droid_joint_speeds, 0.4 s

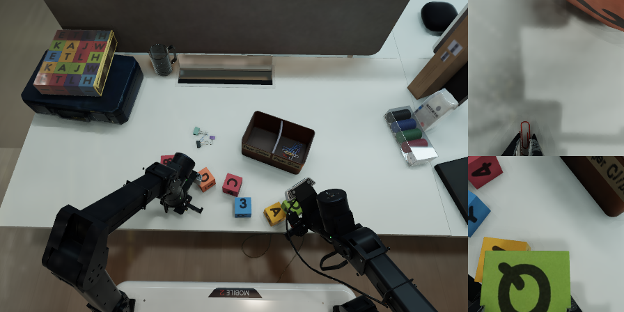R joints 24 63 40 -27 -6 -9, 268 -163 116, 51 36 -78, 57 -82 0, 43. L joints -24 104 65 -48 -2 3, 292 178 12, 0 1 -100, -44 -90 -1, 5. Camera 55 -1 895, 42 2 -91, 3 -100 0

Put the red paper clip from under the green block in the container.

[0.00, 0.00, 0.00, 0.00, 0.00, 0.00, 0.56, 0.01, -0.21, 0.05, -0.15, 0.04, 0.02, 1.00]
